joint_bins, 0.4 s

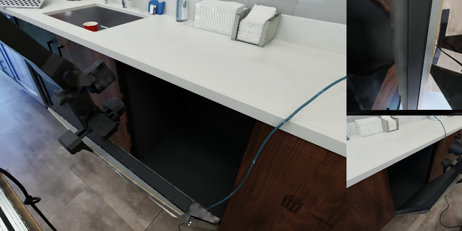R joints 5 108 51 -20 1 95, 335 28 -116, 21 1 -98, -98 0 -21, 86. Camera 122 -410 332, 60 49 -63, 64 -77 1

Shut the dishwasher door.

128 125 130 136 129 129 255
